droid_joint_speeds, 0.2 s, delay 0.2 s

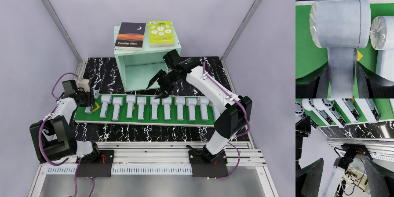R joints 32 100 96 -61 -24 71, 285 -7 236, 12 55 -83, -54 -67 -52, 64. L joints 18 79 44 -20 14 18, 307 378 79, 60 -6 -80, -7 -100 2, 38. Camera -117 8 853, 51 1 -86, 1 -100 -1

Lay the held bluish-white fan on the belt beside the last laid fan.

[0.00, 0.00, 0.00, 0.01, 0.00, 0.00, 0.26, 0.00, 0.02, 0.02, -0.03, 0.00, 0.01, 1.00]
